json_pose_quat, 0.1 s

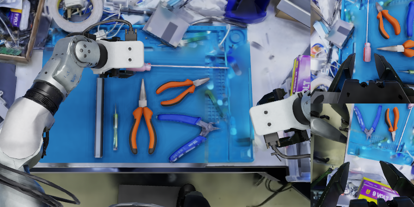R 254 -221 112, -8 32 -94, 97 24 -1, 67. L 385 46 49, 17 -57 -80, -98 -3 -19, 43. Camera 141 5 847, 19 -1 -98, 4 -100 2
{"right": {"position": [0.254, -0.221, 0.112], "rotation": [0.135, -0.609, -0.775, -0.102], "gripper": 0.067}, "left": {"position": [0.385, 0.046, 0.049], "rotation": [0.147, 0.662, -0.680, 0.279], "gripper": 0.043}}

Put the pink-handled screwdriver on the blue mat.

{"right": {"gripper": 0.068}, "left": {"position": [0.385, 0.045, 0.047], "rotation": [0.147, 0.660, -0.682, 0.278], "gripper": 0.042}}
